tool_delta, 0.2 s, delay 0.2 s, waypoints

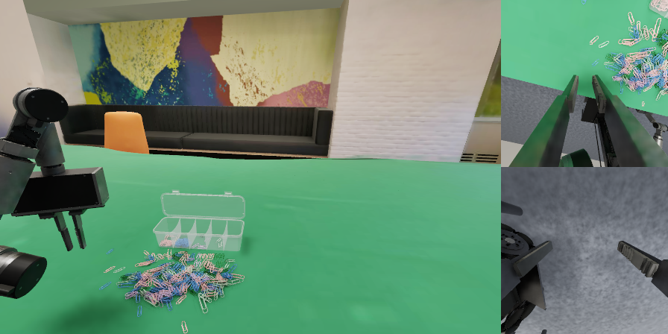R 378 965 53, 5 99 10, 100 -6 5, 92. L -401 328 413, 0 100 -1, 97 0 25, 19. Base. Head 0 19. Camera 467, 0 33 95, 100 0 0

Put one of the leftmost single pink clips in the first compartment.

R500500500500500500500 L500500500500501500501 B517491500
